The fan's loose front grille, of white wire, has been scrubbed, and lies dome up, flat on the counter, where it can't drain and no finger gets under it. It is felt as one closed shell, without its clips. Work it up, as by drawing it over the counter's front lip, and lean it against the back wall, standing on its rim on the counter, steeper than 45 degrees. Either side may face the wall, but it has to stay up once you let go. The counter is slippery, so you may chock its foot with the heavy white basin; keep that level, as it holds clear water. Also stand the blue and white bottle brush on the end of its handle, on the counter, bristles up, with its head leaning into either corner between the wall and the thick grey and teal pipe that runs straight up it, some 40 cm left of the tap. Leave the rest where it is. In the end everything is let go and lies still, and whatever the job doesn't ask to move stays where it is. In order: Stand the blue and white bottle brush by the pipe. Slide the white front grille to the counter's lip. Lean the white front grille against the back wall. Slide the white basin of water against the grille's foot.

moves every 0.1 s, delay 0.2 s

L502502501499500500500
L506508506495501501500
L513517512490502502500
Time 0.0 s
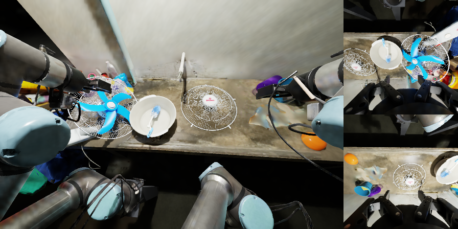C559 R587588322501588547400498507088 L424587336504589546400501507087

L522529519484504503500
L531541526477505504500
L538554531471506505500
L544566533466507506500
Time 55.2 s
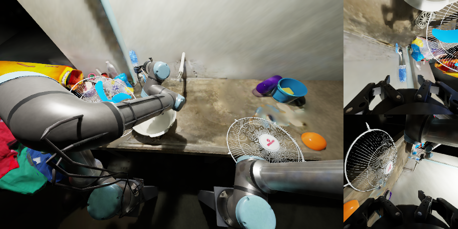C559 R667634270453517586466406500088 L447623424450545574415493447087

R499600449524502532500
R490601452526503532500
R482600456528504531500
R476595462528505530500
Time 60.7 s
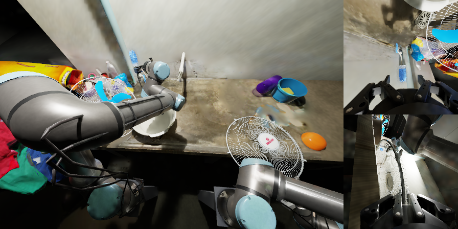C559 R648673270471443577522418448017 L447623424450545574415493447087

R501450556490500495490
R501439561486500493490
R501432564483500492490
R500445549486500494490
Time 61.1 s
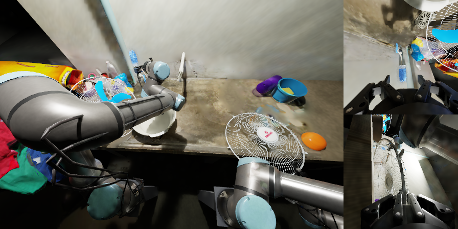C559 R648662283469452582518412455014 L447623424450545574415493447087

R499442547483500493490
R499439546481500493490
R497432550478500492490
R495426555475500491490
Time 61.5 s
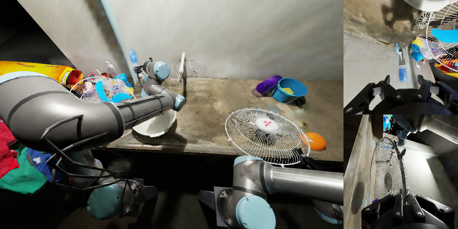C559 R649649293467464587513407466013 L447623424450545574415493447087

R494442543480500493490
R492440545479500492490
R490439547478500492490
R488433552476500491490
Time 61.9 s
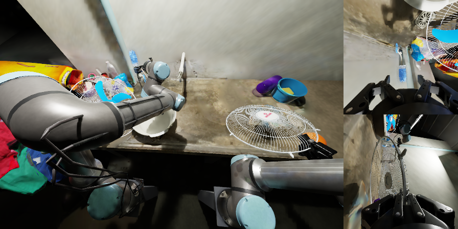C559 R648633305464484592506401485013 L447623424450545574415493447087

R491446542481501492490
R489442544480501492490
R488440547480501492490
R485435553478500491490
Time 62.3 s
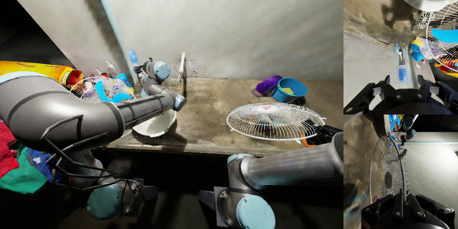C559 R645618318464505593499400505013 L447623424450545574415493447087

R488447543482500493490
R485444546481500492490
R484441548480500492490
R480437555478500491491
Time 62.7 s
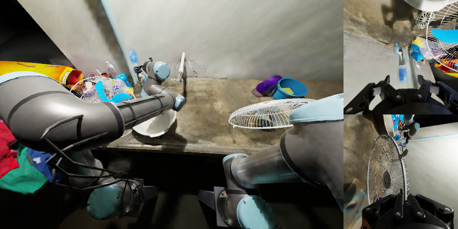C559 R643606328465522591492402520010 L447623424450545574415493447087

R484449544482501493491
R481447548481501493491
R478447551481501493491
R474443557479501492491
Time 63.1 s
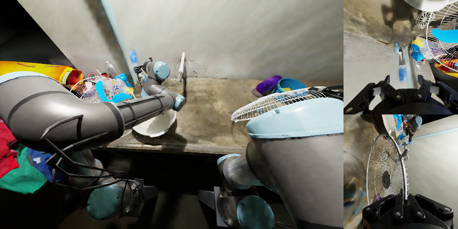C559 R639593339466539586486408536009 L447623424450545574415493447087

R470439563477501491491
R476452550482501493491
R476452552481501492491
R483466537486501495491
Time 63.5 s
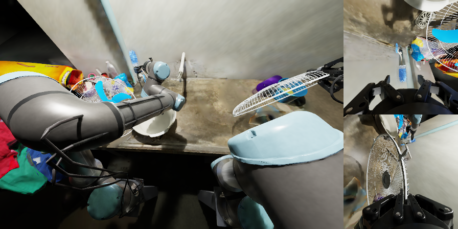C559 R632579354470557576479418553009 L447623424450545574415493447087

R489477526490501496491
R494487515494500498491
R498494508497500499491
R500498503
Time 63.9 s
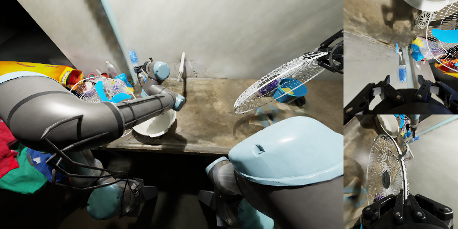C559 R628572361473565571477424561009 L447623424450545574415493447087

R500500501
hold
hold
hold
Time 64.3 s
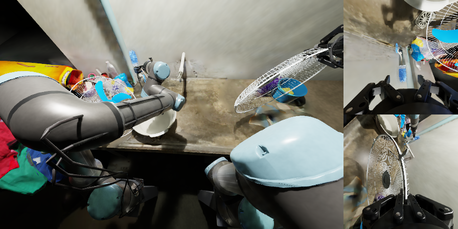C559 R628571362473566570476425561009 L447623424450545574415493447087

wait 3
R501501502
R501503509498501500491
R501506520496502500491
R501510534493503500491
R500514549490504500491
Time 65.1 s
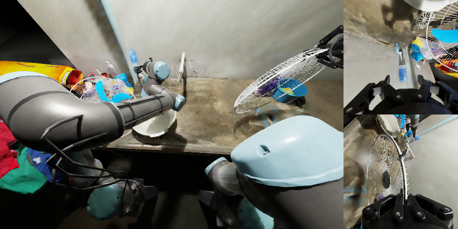C559 R628572363473566570477425562009 L447623424450545574415493447087

R498518564488506499491
R494522579487508499491
R488525592488511498491
R481527604489513497491
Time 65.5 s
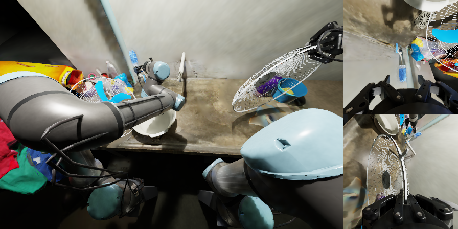C559 R628577377476573564480432570009 L447623424450545574415493447087

R472529613491515497491
R463530619494517497491
R468522593496513498491
R460522593499514498491
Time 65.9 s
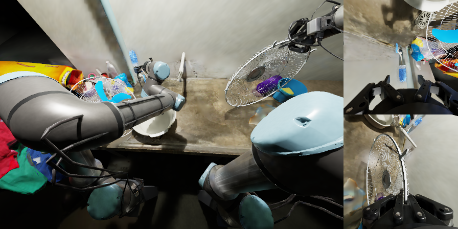C559 R623584403485579559487439578009 L447623424450545574415493447087

R453521592501514498491
R445522594502515499491
R440522592504515499491
R440520583505514500491
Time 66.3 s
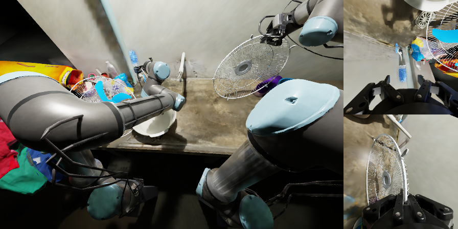C559 R614589422492580560494440580009 L447623424450545574415493447087

R446516569505512501491
R457511551504509501491
R471507533503506501491
R482503519502504500491
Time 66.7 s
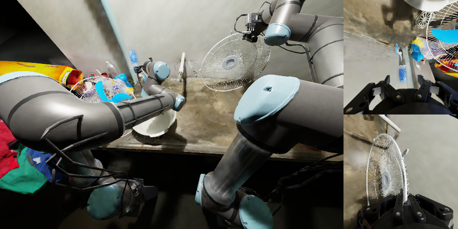C559 R600594442499577563504437577009 L447623424450545574415493447087

R490501510
R495500505
R497499503
R499499502
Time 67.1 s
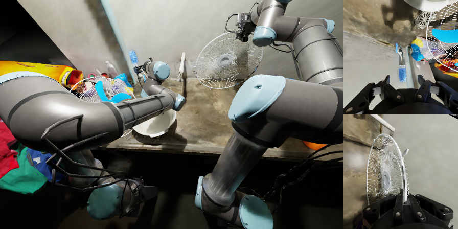C559 R597595445500577564506436577009 L447623424450545574415493447087

R499498502
hold
hold
hold
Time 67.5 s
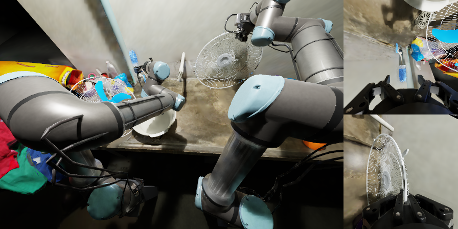C559 R597595445501577564506436576009 L447623424450545574415493447087

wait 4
L499500498499501500500
L495503492495504502500
L488507481488508503500
L480513468481514505500
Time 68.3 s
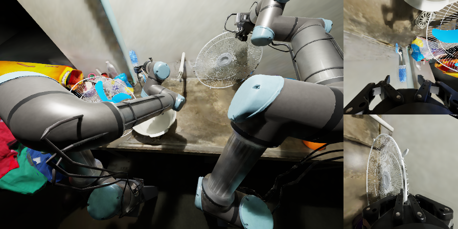C559 R596594446501577564506436576009 L447623424451545574415493448087

L473520451473519507500
L467527434467525507500
L464535415462531507500
L464542396459536506500
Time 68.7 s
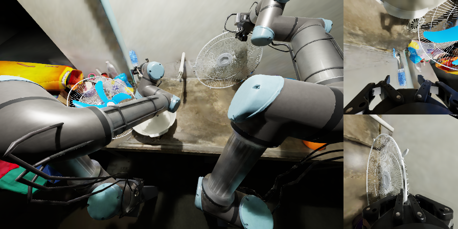C559 R596594446500577564506436576009 L442627415457556571410481461087

L466548379458540504500
L475539401468532502500
L479542391469533500500
L483544382470535497500
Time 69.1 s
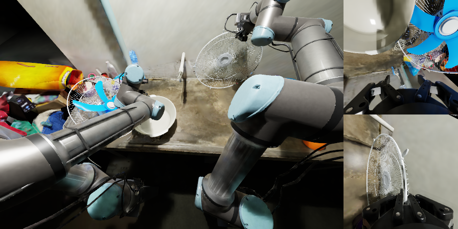C559 R596594445500577564506436576009 L434636391473576559405469497087

L488535405477528497500
L491538393476531495500
L495540387477532492500
L499542379477534490500
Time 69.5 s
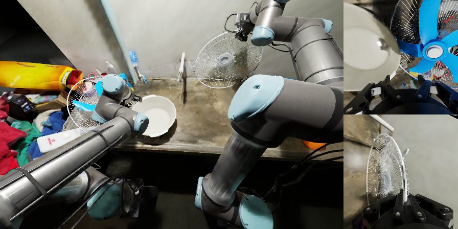C559 R596594445500577564506436576009 L430647363490589544409475532087

L502541379479534488500
L505537388482531488500
L507531406486526488500
L506523430490519491500
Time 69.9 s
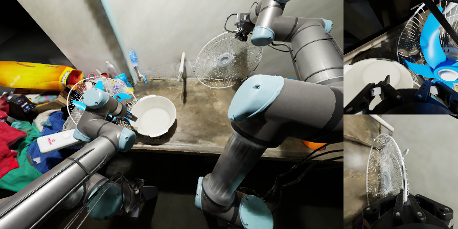C559 R596594445500577564506436576009 L430655339506596529418488556087

L505515455494512494500
L503509474497507496500
L501505486498503498500
L500502493
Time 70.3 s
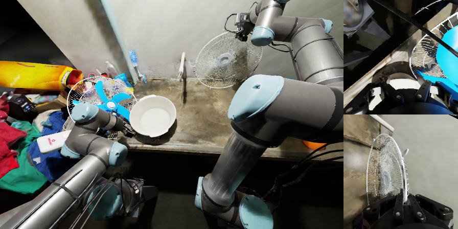C559 R596594445500577564506436576009 L431661322517597519427499569087

L500501496
L500501498
hold
hold
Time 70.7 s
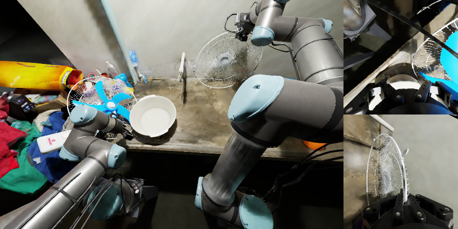C559 R596594445500577564506436576009 L431661321518597518428500569087

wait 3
L501505502
L503511504
L505516505
L506520506
L507521507
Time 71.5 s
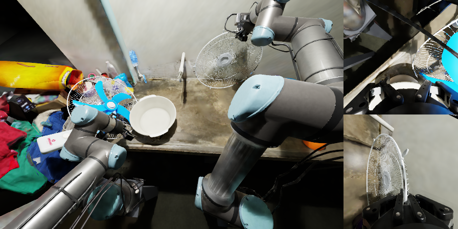C559 R596594445501577564506436576009 L432663322518597518428500569087

L507522507
L508523507
L506519506
L508514509501502500500
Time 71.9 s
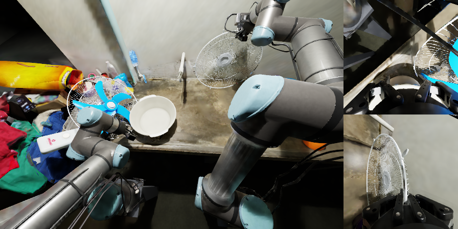C559 R596594445501577564506436576009 L433668323518597518428500569087

L509509513501503500500
L511505517501505500500
L512503519500506500500
L513500522500506500500
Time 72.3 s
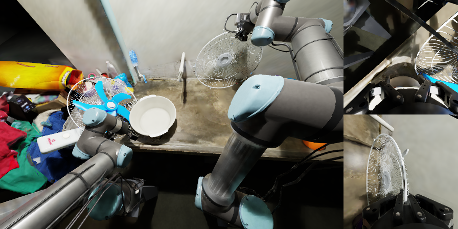C559 R596594445501577564506436576009 L434671325518597518429500570087

L513500523500506500500
L511499520500505500500
L511499521501506499500
L510499521501508499500
